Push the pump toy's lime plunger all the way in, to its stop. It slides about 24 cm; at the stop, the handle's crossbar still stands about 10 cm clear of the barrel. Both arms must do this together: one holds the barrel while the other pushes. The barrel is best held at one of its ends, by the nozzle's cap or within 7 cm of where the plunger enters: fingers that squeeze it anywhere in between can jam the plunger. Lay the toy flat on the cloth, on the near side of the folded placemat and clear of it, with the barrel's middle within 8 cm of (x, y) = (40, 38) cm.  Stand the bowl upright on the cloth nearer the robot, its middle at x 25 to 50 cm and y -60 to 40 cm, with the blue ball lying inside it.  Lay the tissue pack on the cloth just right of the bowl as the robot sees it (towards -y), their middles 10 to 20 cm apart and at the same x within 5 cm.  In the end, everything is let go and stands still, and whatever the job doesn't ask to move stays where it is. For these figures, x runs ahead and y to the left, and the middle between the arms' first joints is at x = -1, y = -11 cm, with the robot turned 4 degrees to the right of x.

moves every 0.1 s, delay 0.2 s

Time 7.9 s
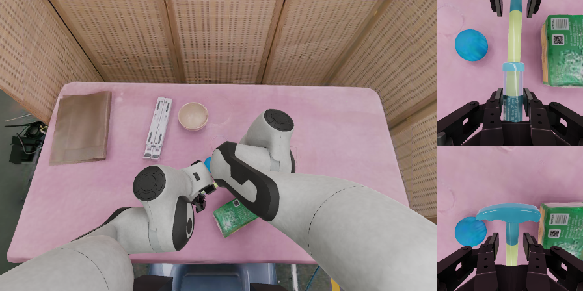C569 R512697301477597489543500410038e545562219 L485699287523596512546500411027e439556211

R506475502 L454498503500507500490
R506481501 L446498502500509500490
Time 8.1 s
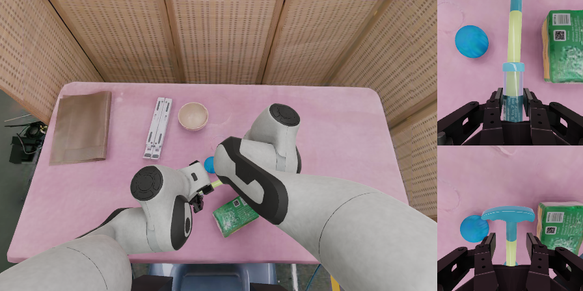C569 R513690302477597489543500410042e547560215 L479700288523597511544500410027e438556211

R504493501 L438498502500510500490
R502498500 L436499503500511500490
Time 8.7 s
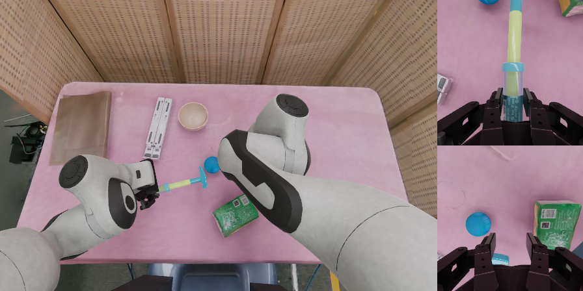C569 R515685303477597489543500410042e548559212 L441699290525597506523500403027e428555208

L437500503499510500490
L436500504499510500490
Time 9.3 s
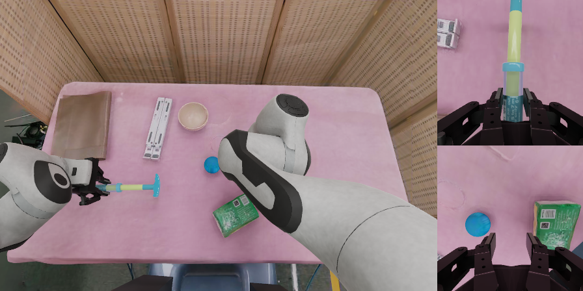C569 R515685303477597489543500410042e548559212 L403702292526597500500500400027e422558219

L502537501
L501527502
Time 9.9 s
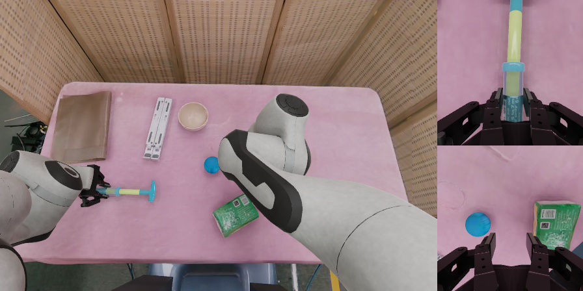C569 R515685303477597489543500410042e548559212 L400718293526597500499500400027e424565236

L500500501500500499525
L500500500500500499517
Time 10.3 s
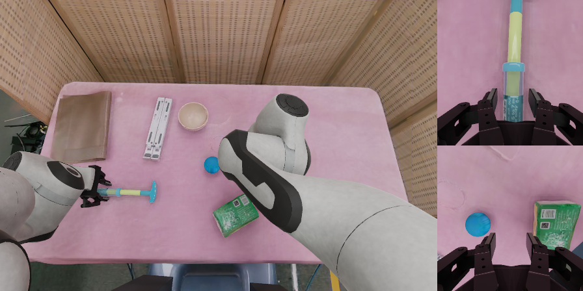C569 R515685303477597489543500410042e548559212 L400719293526597500499500400052e424565236

hold
hold
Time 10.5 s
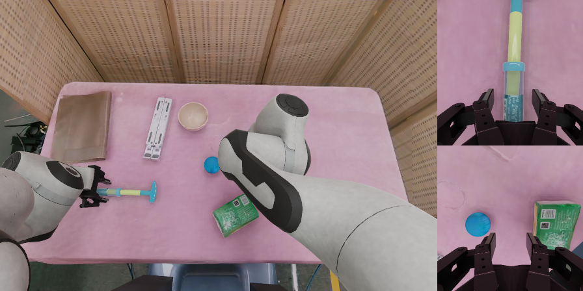C569 R515685303477597489543500410042e548559212 L401719293526597500499500400052e423565236

hold
R494502509501501499500 L497488500
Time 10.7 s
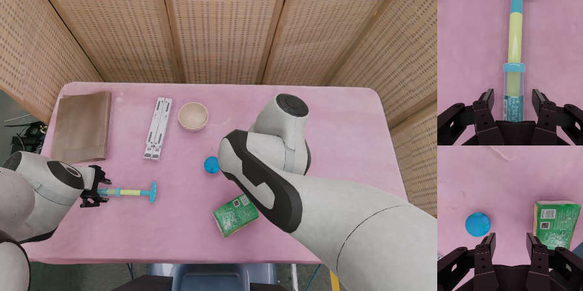C569 R515685303477597489543500410042e548559212 L401719293526597500499500400052e423565236

R487504519503501499500 L494477500
R476507534506500497500 L490456498500500499533
R471509541507501496500 L488445495500500500533
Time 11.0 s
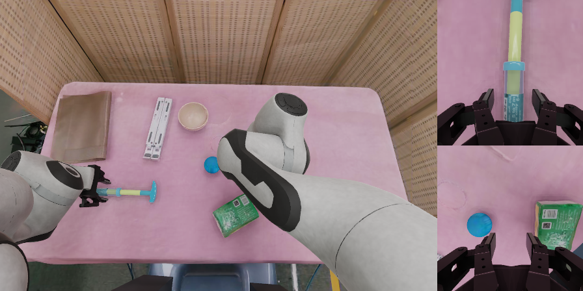C569 R513685306478597491543501410042e547560215 L399715294525597500499500400052e423563232

R467509548508501496500 L489438490500500507530
R466509550509501496500 L492437486499500513521
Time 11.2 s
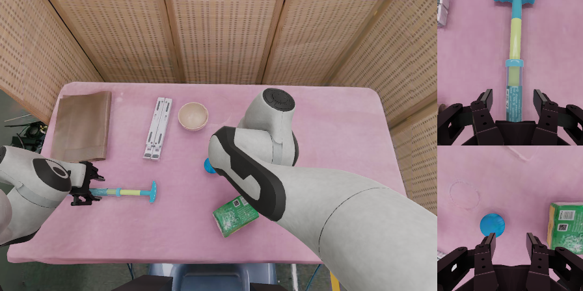C569 R507687315480598496543505410042e544563220 L396704293525597501499501400064e422559222

R467509551509501496500 L496442483499500515513
R466509550509501495500 L494445483499499514500
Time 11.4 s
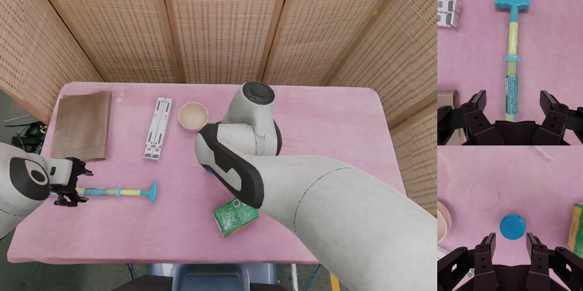C569 R500689325483598502543510410042e541567227 L395691291517599501499501400081e420556206

R469508548508501495500 L494459486499499511500
R471507546508501496500 L498470490499500508500
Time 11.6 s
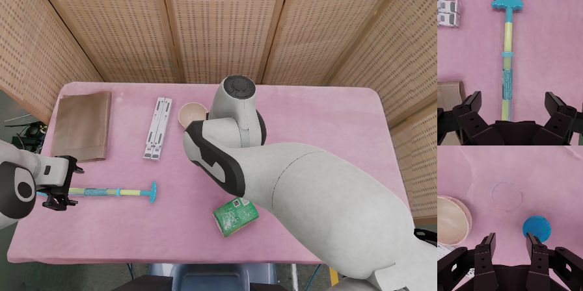C569 R493691335486599509543514411042e537572233 L393679288507600501499501400085e420555192

R478505534506501497500 L499488495499500503500
R484504525505501498500 L499497497
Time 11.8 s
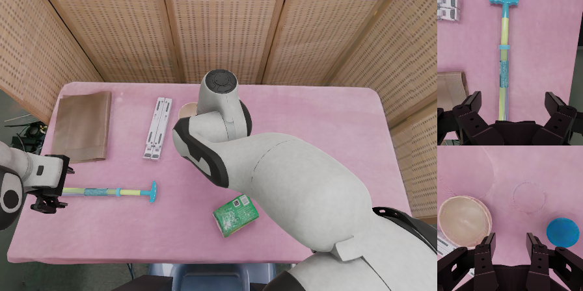C569 R488692343488598513543517411042e534576237 L393674287502600501499501400085e421555186

R493501511 L499501499
R498499504
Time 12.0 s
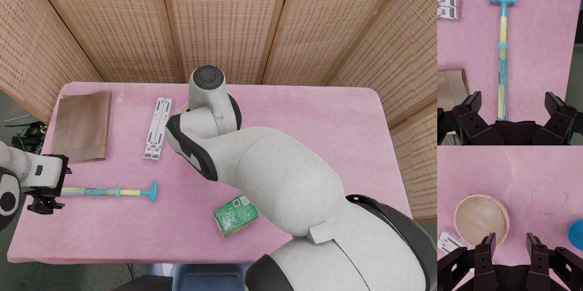C569 R483694350490598517542520412042e530581241 L392672286500600500500500400085e422555183

R502499499
hold
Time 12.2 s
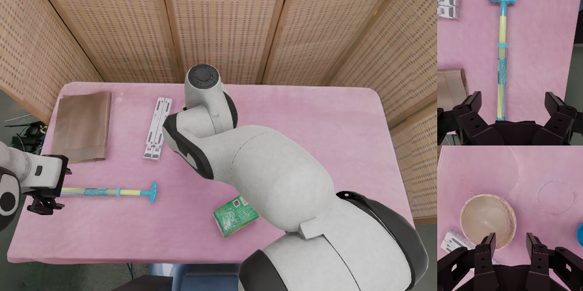C569 R482694351491598518542521412042e530582242 L392672286500600500500500400085e422555183

hold
hold
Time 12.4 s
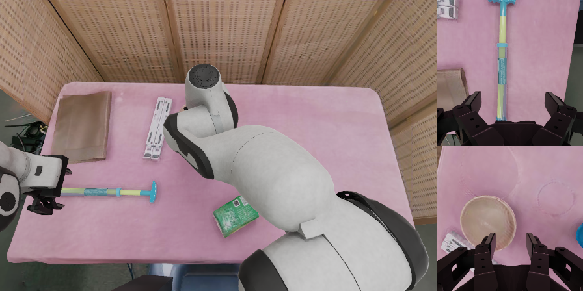C569 R483694351491598518542520412042e530582242 L392672286500600500500500400085e422555183

hold
hold
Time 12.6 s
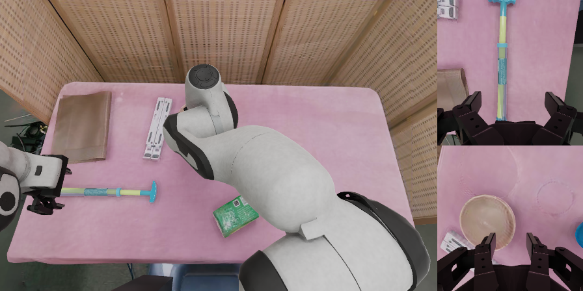C569 R483694351491598518542521412042e530582242 L392672286500600500500500400085e422555183

hold
hold
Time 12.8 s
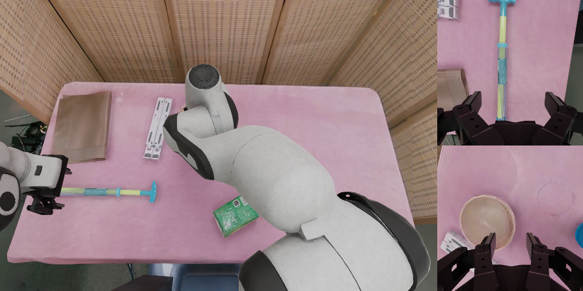C569 R483694351491598518542521412042e530582242 L392672286500600500500500400085e422555183

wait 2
R500509501
R500518502
R500530505
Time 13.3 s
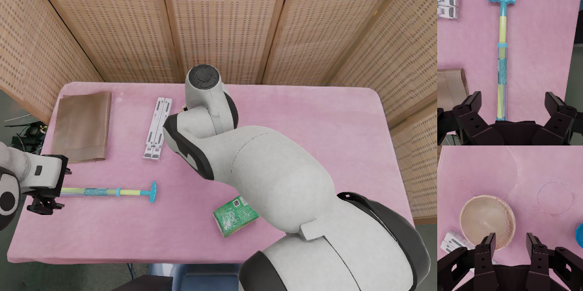C569 R483694351491598518542521412042e529582242 L392672286500600500500500400085e422555183

R499534507
R498527508
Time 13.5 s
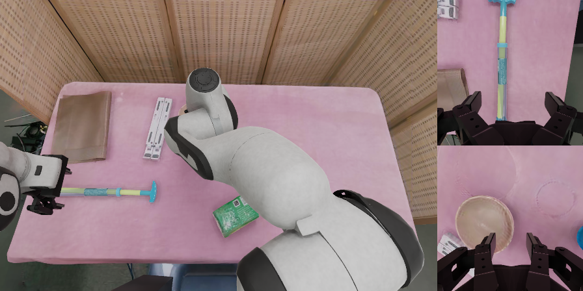C569 R483698351491598518542520412042e529584243 L392672286500600500500500400085e422555183

R497520506
R497513505
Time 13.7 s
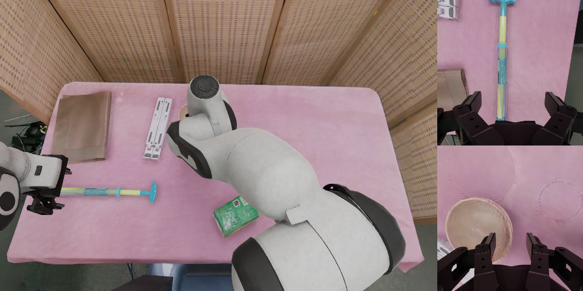C569 R483707352491598519542521412042e528588246 L392672286500600500500500400085e422555183

R497513504
R498509503500500500460
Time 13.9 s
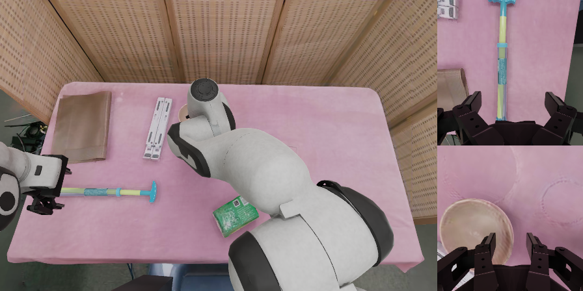C569 R482710353491598518542521412042e527591248 L392672286500600500500500400085e422555183

R499504502500500500460
R499499501500500500461
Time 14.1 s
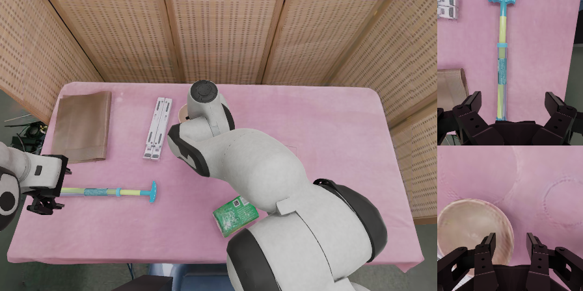C569 R482712353491598518542521412039e527592249 L392672286500600500500500400085e422555183

R500499501500500500470
R500500500500500500479
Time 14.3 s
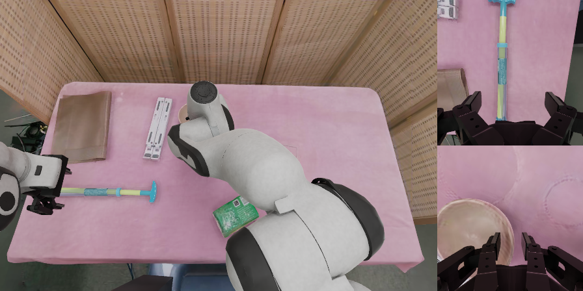C569 R482712354491598519542521412020e526592249 L392672286500600500500500400085e422555183

R500500500500500500488
R500501500500500500494
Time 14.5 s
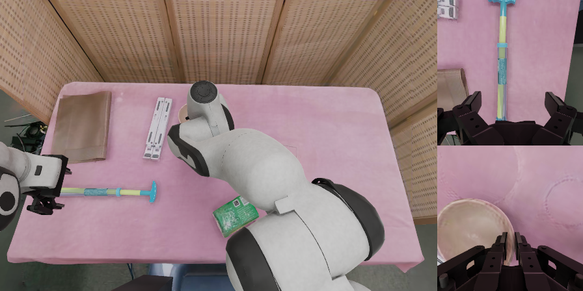C569 R482712354491598519542521412008e526592249 L392672286500600500500500400085e422555183

R500501500500500500494
R500489500500500500494
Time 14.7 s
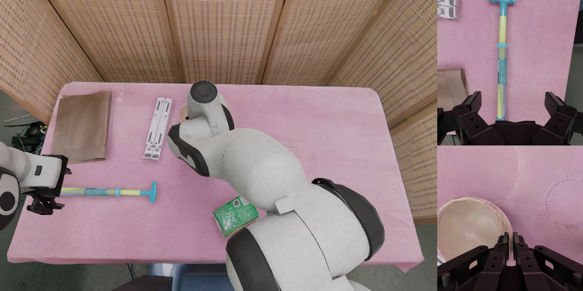C569 R482712354491598519542521412006e526592249 L392672286500600500500500400085e422555183

R500478500
R500461500
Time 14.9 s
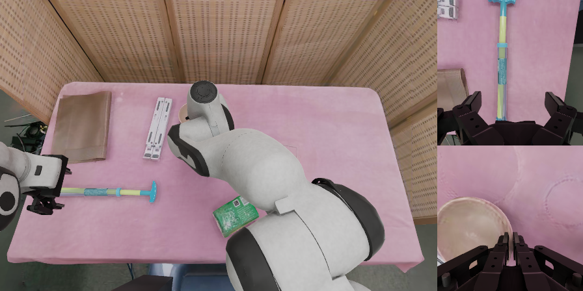C569 R482711354491598519542521412006e527591248 L392672286500600500500500400085e422555183

R501454499
R501462499
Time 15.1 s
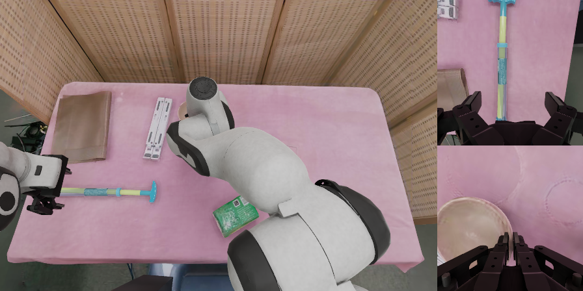C569 R482704354491598519542521412006e528588246 L392672286500600500500500400085e422555183

R501472498
R500489499
